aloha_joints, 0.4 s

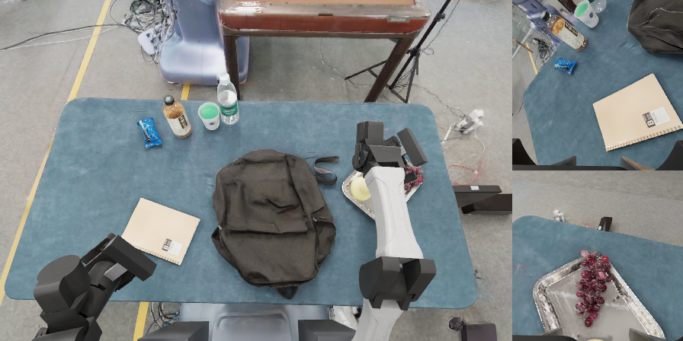R joints -4 134 129 -64 51 63, 500 -394 135, 16 -79 -60, -98 -21 2, 74. L joints 10 58 62 -46 10 57, 281 305 231, 75 -5 -66, -53 -65 -55, 50. Camera 206 -7 878, 38 -1 -92, -2 -100 0
[0.182, 1.015, 1.075, -0.803, 0.183, 0.987, 0.68, -0.070, 2.346, 2.256, -1.126, 0.884, 1.104, 1.00]

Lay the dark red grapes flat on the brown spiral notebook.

[0.425, 1.025, 1.125, -0.916, 0.318, 0.953, 0.68, -0.068, 2.347, 2.250, -1.127, 0.884, 1.104, 1.00]
